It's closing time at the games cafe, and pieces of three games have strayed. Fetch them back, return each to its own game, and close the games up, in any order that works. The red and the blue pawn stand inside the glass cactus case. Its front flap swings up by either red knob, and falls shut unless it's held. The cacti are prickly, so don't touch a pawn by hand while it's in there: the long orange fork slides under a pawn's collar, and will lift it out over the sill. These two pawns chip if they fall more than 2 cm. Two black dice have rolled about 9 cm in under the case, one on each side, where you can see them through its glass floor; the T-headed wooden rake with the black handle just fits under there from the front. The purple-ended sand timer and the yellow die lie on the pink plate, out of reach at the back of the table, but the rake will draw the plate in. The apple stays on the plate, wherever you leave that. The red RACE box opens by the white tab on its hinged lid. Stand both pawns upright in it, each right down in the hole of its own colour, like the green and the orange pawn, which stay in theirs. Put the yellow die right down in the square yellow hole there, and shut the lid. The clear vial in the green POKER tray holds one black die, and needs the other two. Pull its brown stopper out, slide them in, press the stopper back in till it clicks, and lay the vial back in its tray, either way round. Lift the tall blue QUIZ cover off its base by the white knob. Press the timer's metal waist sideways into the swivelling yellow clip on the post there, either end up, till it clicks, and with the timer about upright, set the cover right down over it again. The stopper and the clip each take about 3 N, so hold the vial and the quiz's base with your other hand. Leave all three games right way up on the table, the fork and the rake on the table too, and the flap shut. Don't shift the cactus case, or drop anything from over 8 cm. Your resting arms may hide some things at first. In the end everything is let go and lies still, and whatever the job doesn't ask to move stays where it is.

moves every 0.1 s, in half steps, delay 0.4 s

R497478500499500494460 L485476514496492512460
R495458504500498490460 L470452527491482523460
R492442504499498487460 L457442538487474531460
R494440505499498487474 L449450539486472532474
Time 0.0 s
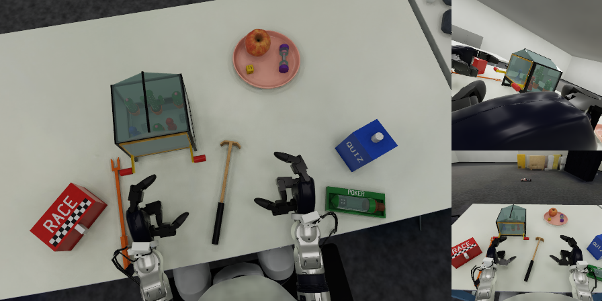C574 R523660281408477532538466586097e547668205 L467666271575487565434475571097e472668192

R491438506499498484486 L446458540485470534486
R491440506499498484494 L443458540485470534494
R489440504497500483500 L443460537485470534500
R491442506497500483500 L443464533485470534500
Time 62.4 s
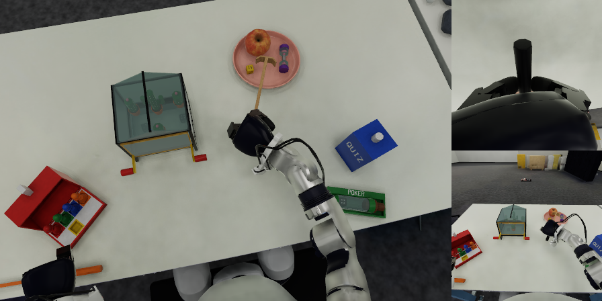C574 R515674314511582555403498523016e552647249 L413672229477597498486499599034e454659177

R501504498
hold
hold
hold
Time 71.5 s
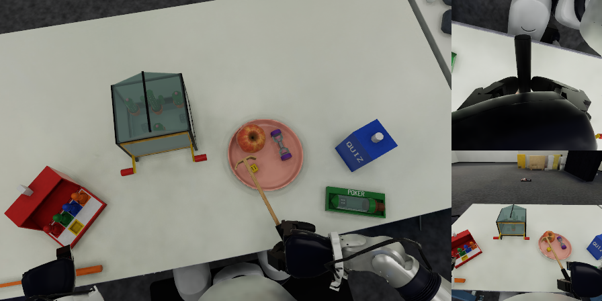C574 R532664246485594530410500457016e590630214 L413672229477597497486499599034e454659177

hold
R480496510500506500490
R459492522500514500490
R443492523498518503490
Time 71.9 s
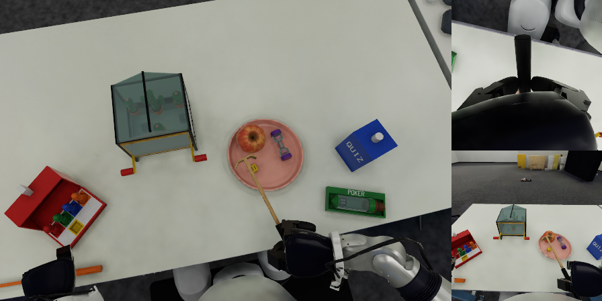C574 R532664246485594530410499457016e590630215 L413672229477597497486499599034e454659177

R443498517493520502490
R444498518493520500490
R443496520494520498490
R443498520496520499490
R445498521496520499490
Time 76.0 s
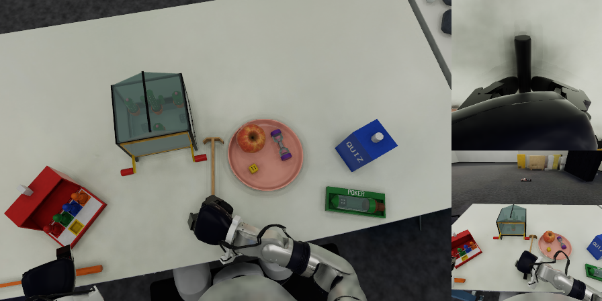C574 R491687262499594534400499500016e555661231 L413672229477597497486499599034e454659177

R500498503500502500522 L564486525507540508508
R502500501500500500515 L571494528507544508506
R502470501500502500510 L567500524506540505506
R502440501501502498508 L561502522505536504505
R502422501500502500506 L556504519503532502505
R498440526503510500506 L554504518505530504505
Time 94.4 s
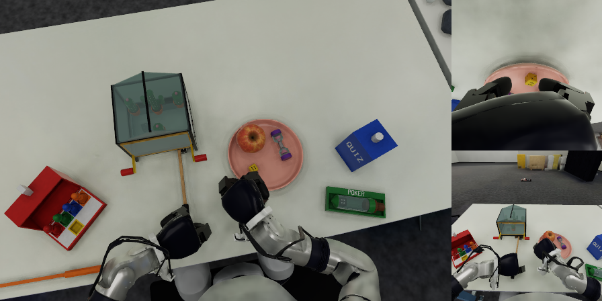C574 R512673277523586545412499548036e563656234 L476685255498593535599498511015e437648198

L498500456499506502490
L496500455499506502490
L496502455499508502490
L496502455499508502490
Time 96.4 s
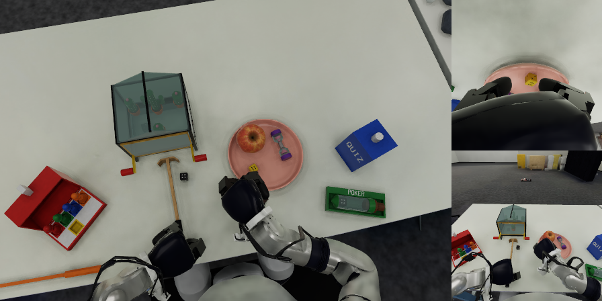C574 R512673277523586545412499548036e563656234 L473683246497595531598498517015e434643191

L497506508493500500490
L496506505
L496506505
L495506506
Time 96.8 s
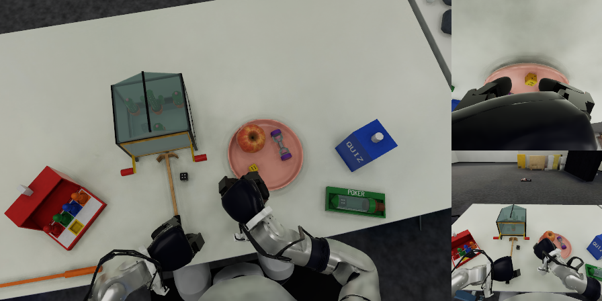C574 R512673277523586545412499548036e563656234 L472683249496595531599498517015e434644193

L495508506
L497508500
L497506498
L496506495
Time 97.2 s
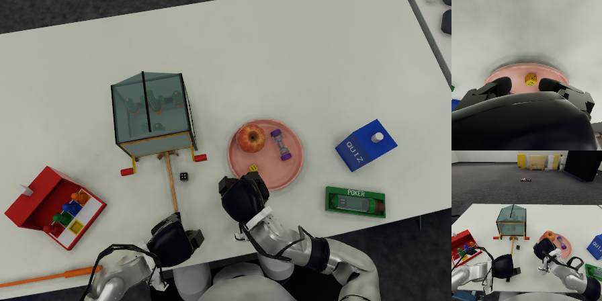C574 R512673277523586545412499548036e563656234 L472683251497596529599498517015e434644195

L496506495
L498506496
L498506496
L497504498
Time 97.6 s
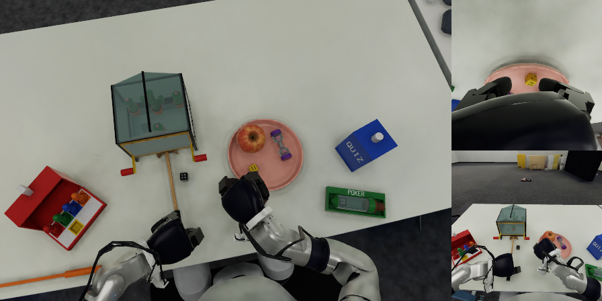C574 R512673277523586545412499548036e563656234 L471684252497596529599498517015e435645196

hold
hold
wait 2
L496500519
L493498537
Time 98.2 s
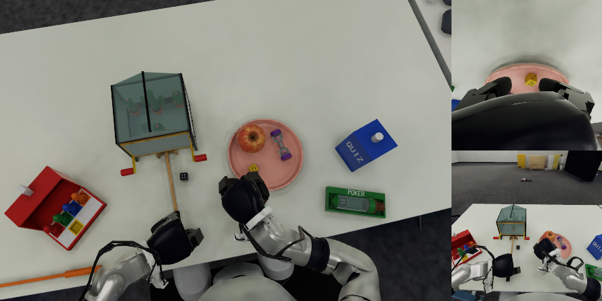C574 R512673277523586545412499548036e563656234 L471684251497596528599499517015e435645196

L490498547
L490500547497500498490
L492500548
L493500550
L492500548
L489500549498500499490
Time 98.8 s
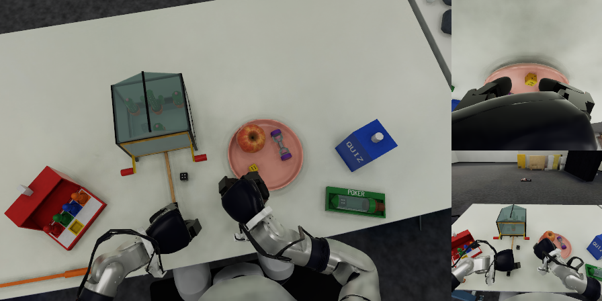C574 R512673277523586545412499548036e563656234 L470684258495596528599500517015e435645202

L488500551
L489500552498500499490
L488500551
L488498551
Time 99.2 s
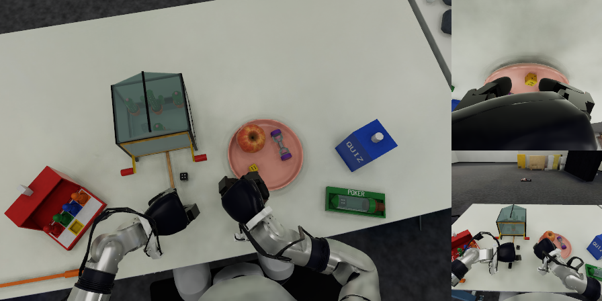C574 R512673277523586545412499548036e563656234 L468684266497596526599499517015e437645210

L482498531498496499490
L476498512
L474496501501494498490
L474494501502494501490
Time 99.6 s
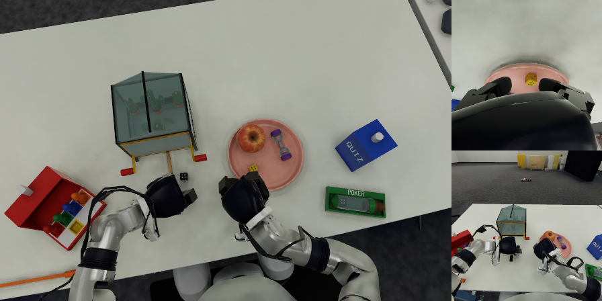C574 R512673277523586545412499548036e563656234 L467684275497597525599499516015e440644218

L476492502503494500490
L478490503504494498490
L475490504504494498490
L475490504504494498490
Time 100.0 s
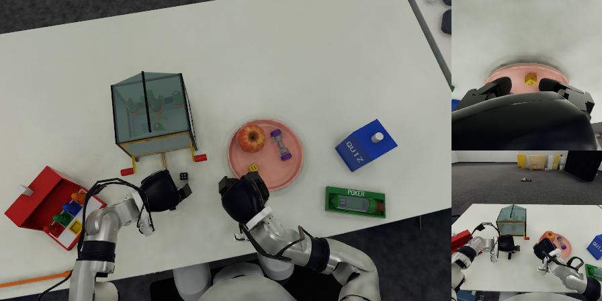C574 R512673277523586545412499548036e563656234 L463685277497597523598499519015e441642221

L482490487503498500490
L490490470503504500490
L498488462503508500490
L503486462504508498490
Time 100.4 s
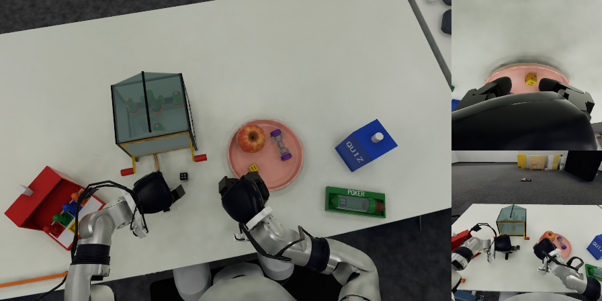C574 R512673277523586545412499548036e563656234 L458685276496597522597499523015e439642219

L504486461504508498490
L504486461504508498490
L504486464504510498490
L503486465505510496490
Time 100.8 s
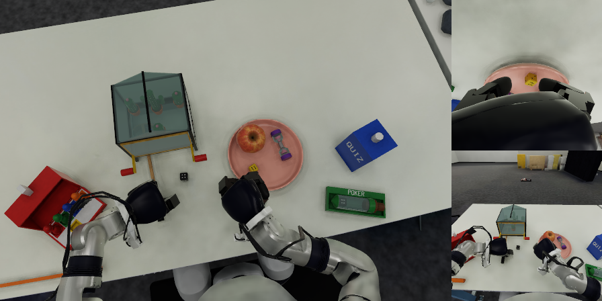C574 R512673277523586545412499548036e563656234 L456686269496598521598500521015e436641214

L502486464505508496490
L502488464504508498490
L503488462504508498490
L506488462502508497490
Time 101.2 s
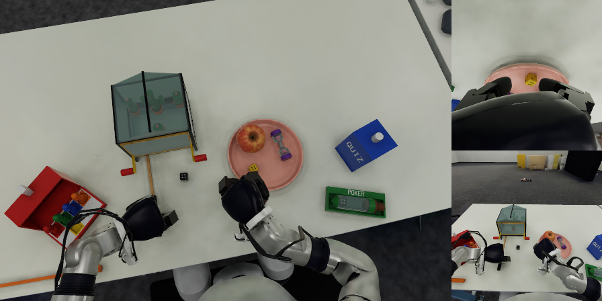C574 R512673277523586545412499548036e563656234 L456686260497598520599500516015e434640206

L504490461504506498490
L506490462504506498490
L504490464504506498490
L504490464504508498490
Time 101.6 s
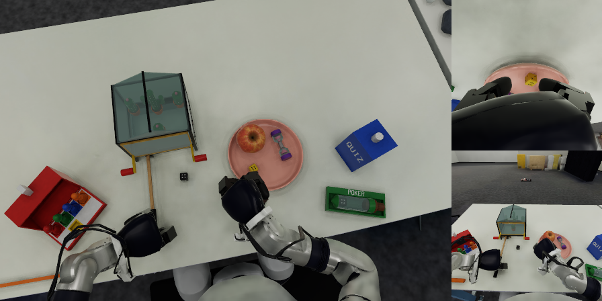C574 R512673277523586545412499548036e563656234 L456686251498598519599500512015e432638200

L503492462503508500490
L501492461503508500490
L502494460503506500490
L503494462503506500490
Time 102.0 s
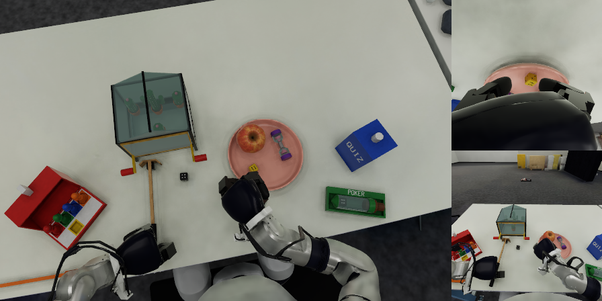C574 R512673277523586545412499548036e563656234 L456685243500598517600499508015e431634194

L502494477503504500490
L500480497
L498468509
L500460510
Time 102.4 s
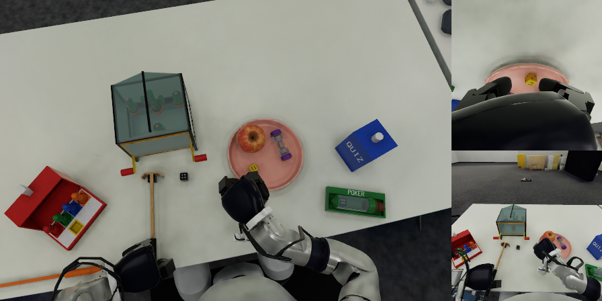C574 R512673277523586545412499548036e563656234 L456685234501599516600499505015e430630189

L502460511
L501474508
L501486506
L499494504
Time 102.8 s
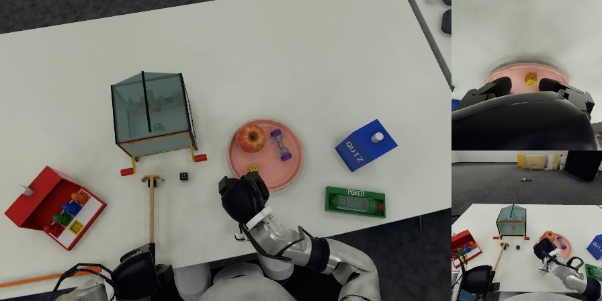C574 R512673277523586545412499548036e563656234 L456682232500599517600499503015e430626187

L498496503
L498498503
L498498503
hold
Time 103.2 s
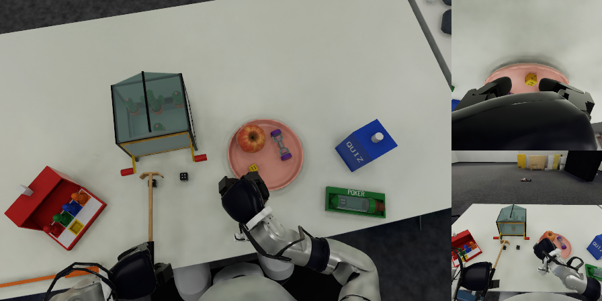C574 R512673277523586545412499548036e563656234 L456678233501599517600498503015e430623187

Le504526488
Le508554479
L494498501
L490496503504502505490
L497502498
L505506494
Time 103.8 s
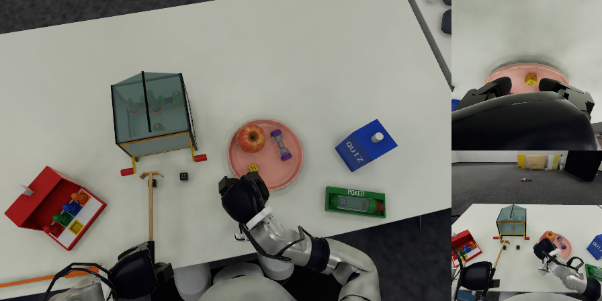C574 R512673277523586545412499548036e563656234 L457678233503599517600497504015e430625187

L505504494
L501502496
hold
hold
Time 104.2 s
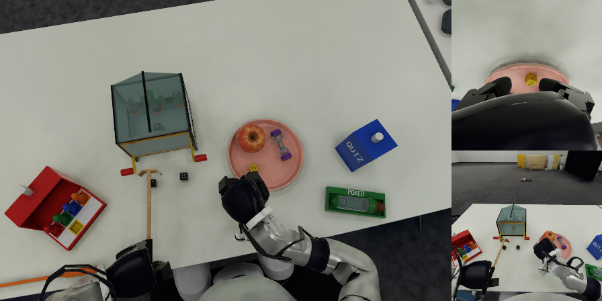C574 R512673277523586545412499548036e563656234 L456677234500598519600499503015e431628185

hold
L473514493500492500490
L448526486502484501490
L437528488504480501490
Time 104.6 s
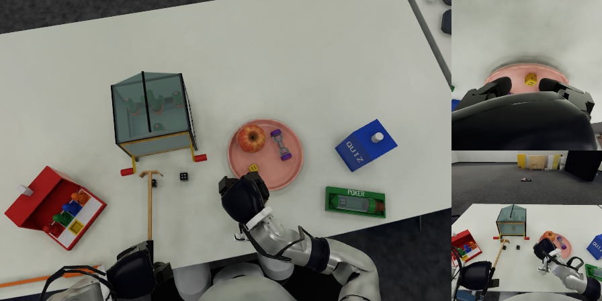C574 R512673277523586545412499548036e563656234 L456677234501598518600498503015e431629185

L445528504508484503490
L458528514506488502490
L471526513504492501490
L481520513
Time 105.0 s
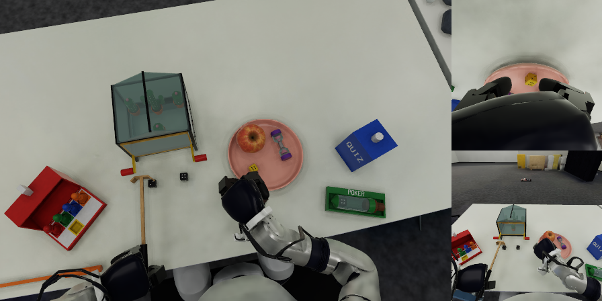C574 R512673277523586545412499548036e563656234 L451681231501599517600498509015e431630183

L488512516
L495508516
L497506508
L500506507
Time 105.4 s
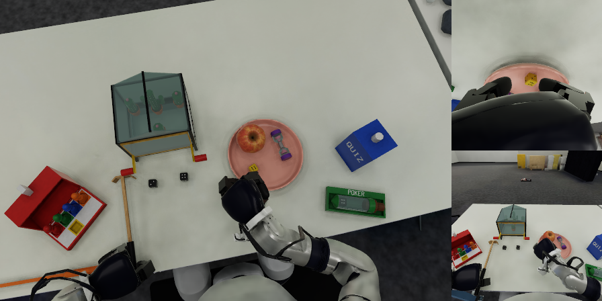C574 R512673277523586545412499548036e563656234 L444685234498598521599499516015e432633183

L499504512
L499504514
L498504513
L497504508
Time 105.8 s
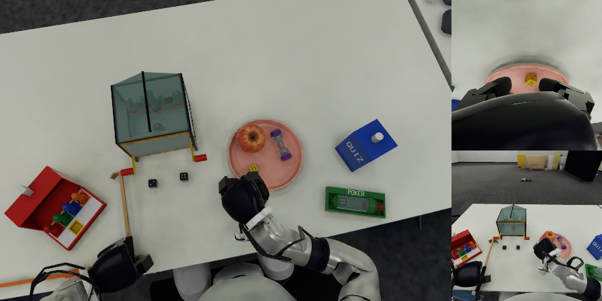C574 R512673277523586545412499548037e563656234 L443686236498598521599499517015e432635186

L498502503
hold
hold
hold
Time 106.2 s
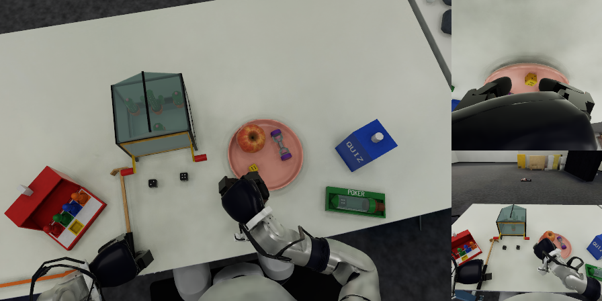C574 R512673277523586545412499548037e563656234 L442687239498598521599499517015e432636188

hold
R509504524 L502498501500500500529
R519508551501502498500 L502500501500500500529
R528514570 L502500501500500500522
R529516571 L502500501500500500515
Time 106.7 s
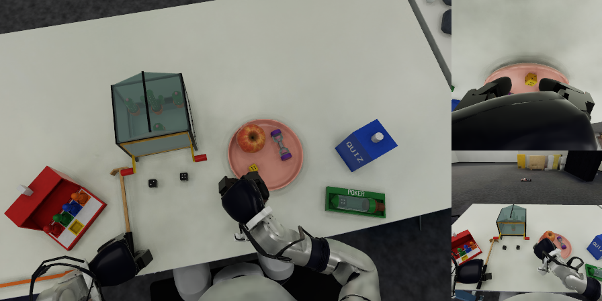C574 R512673277523586545412499548037e563656234 L442687239498598520599499517015e432637188

R524522558498504499500 L501472498498500499511
R518526543 L501448498498500499508
R513520527 L503446500501500498506
R507516515 L503454502501500498506
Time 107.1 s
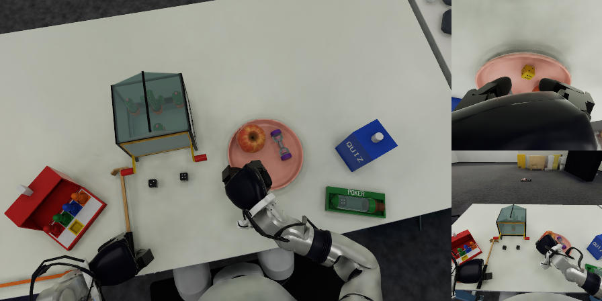C574 R514674285524586546412499548037e564654236 L442687239498598521599499516029e432636188

R502512507 L503458502501498498505
R501512506 L502462501500498500505
R502512504 L502466501501500498505
R503512502 L500472503501500498505
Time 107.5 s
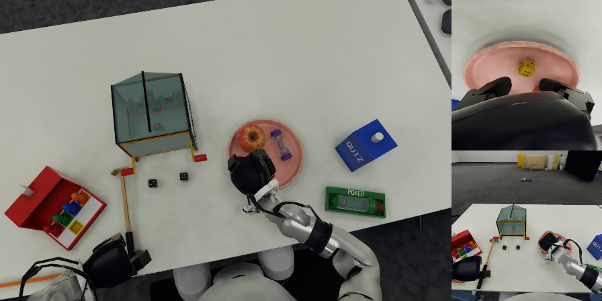C574 R517679292525586545413500549037e563654238 L442680239498598520599499516033e431632188

R504510501 L500480500500500500505
R503512500 L500488500500498500505
R502514501 L497494500500498500505
R502518501 L497498500500498500505
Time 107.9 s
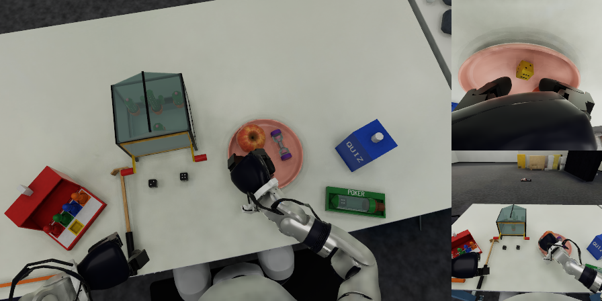C574 R517680292525586545413499549037e563654238 L443674239498598520599499516033e430628187

R502518501 L497498500
R503512500 L497498500
R503506500 L497498500
R502504501
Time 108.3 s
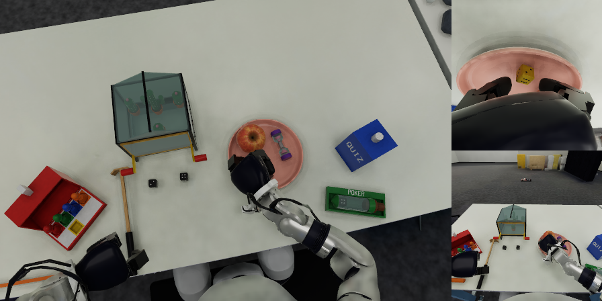C574 R517682292524586545413499549037e562655237 L443673239498598520599498516034e430627187

R503502502
hold
hold
hold
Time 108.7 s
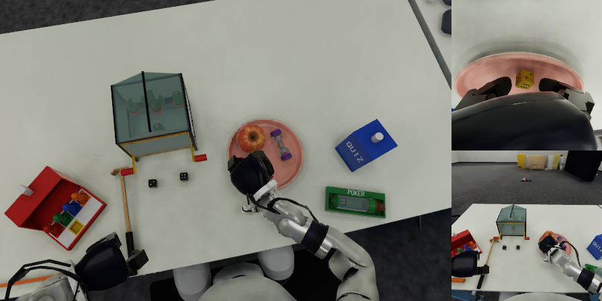C574 R517684292524586545413499549037e562655237 L443672239498598520599498517034e430627187

R502500501500502500462
R502500501500502500462
R503500500500502500475
R500500500500500500481
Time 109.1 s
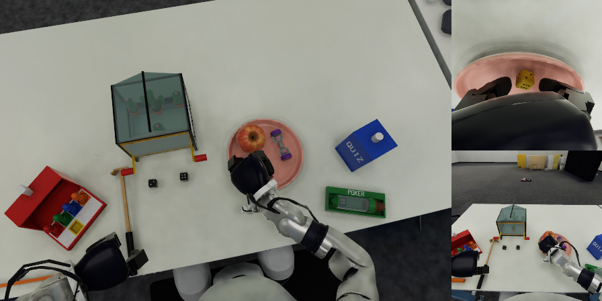C574 R517684292525586545413499549037e562655237 L443672239498598520599498517034e430627187

R498500499500500500481
R498500499500500500481
hold
hold
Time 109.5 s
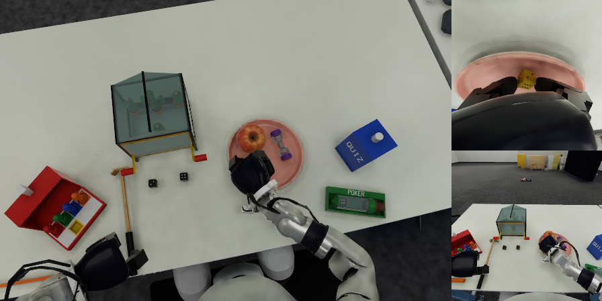C574 R517684292525586545413499550023e562655237 L443672239498598520599498517034e430627187

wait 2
R500474500
R501448498
R490442490499484502490
R480450483500470503490
R472474474500460500490
R465486469500456500490
R463494466500456500490
R464498464500456500490
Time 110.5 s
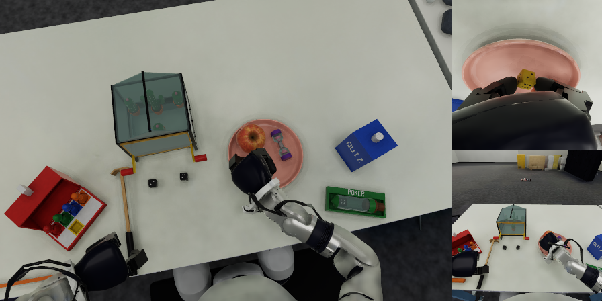C574 R517677291523586546411500546022e564653238 L443672239498598520599498517034e430627187

R464498464500456500490
R466496465499454502490
R467498463497454500490
R467500463497456500490
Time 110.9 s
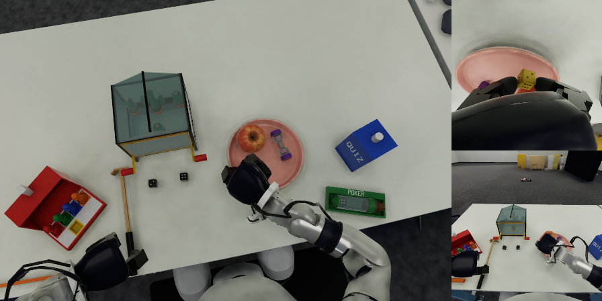C574 R512675286511586550403500522022e567650239 L443672239498598520599498517034e430627187

R467502463498456499490
R471504466498456499490
R474512468498458499490
R475518469498458499490
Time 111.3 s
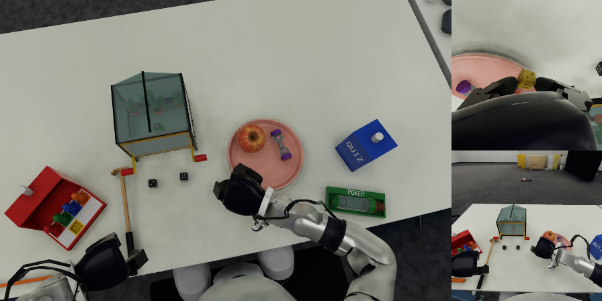C574 R506675280497586551400500495022e569647240 L443672239498598520599499517034e430627187

R483526480498470499490
R492530491498482499490
R498530499500490500490
R499526502500492500490
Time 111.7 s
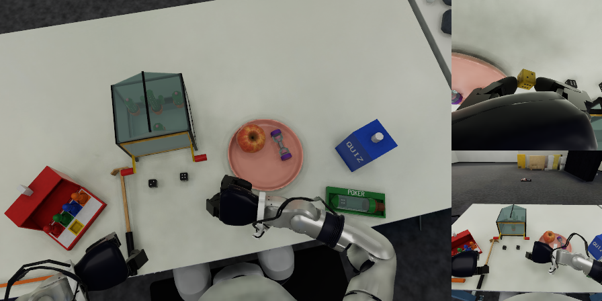C574 R500676272482586548406499466022e567646242 L443672239498598520599499517034e430627187

R500522500
R502518501
R502516501
R500516503
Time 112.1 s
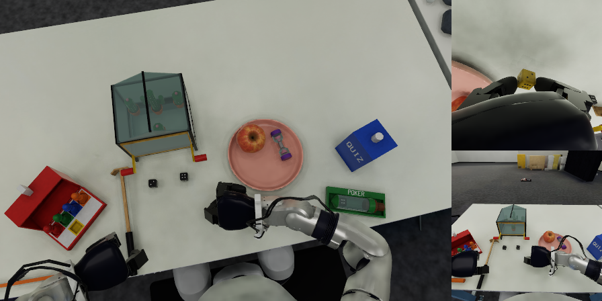C574 R498681271478586546410500457022e566646243 L443672239498598520599499517034e430627187

R500516503
R502510504
R503506502
hold
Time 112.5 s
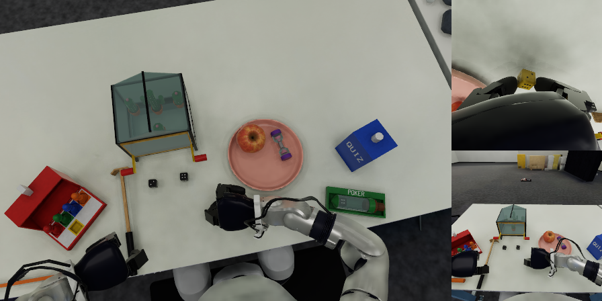C574 R498684271477586546411500455022e565647243 L443672239498598520599499517034e430627187

hold
hold
hold
R502500501497500500524 L500500500500500500506
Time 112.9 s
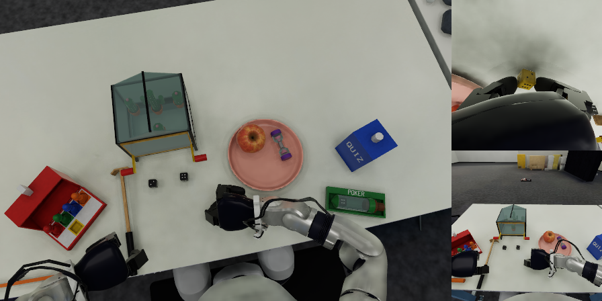C574 R498686271477586546411500455022e564648243 L443672239498598520599499517034e430627187

R502500501498500499524 L500500500500500500506
R502500501498500499516 L500500500500500500506
R499498502500500500512 L500500500500500500505
R499462502500502500509 L529470514508512499505
R500426500500504500507 L559440528518522499505
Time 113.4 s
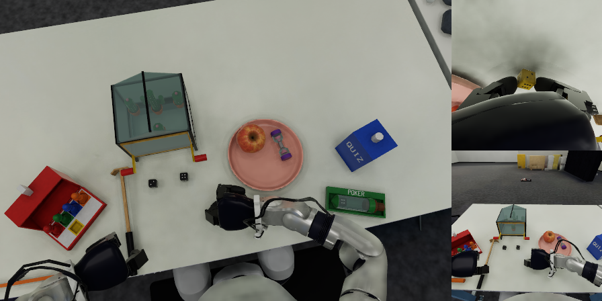C574 R498686271477586546411500455025e565648243 L443672239498598520599499517034e430627187

R508428496496510505506 L580442537521526498505
R518454493494518508505 L582464533520524497505
R526474495494524508505 L581480532515522496505
R517482497496518505505 L553492516507516498505
